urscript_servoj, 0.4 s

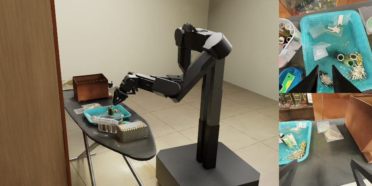R joints 3 5 -2 -104 -6 -1 32, 449 -239 107, 93 -2 -36, -3 -100 -2, 99. L joints 47 0 -58 68 35 48 -62, 572 -23 114, 56 -8 -83, -9 -100 3, 24. Camera 1033 1686 823, -32 -88 -34, -94 34 0
servoj([0.0573, 0.0800, -0.0381, -1.8176, -0.0981, -0.0149, 0.5555]) # right
rq_move(2) # right
servoj([0.8153, -0.0017, -1.0144, 1.1949, 0.6080, 0.8305, -1.0898]) # left
rq_move(193) # left

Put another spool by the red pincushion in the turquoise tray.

servoj([0.8125, -0.0475, -0.9609, 1.1852, 0.5768, 0.9563, -1.0892]) # left
rq_move(195) # left
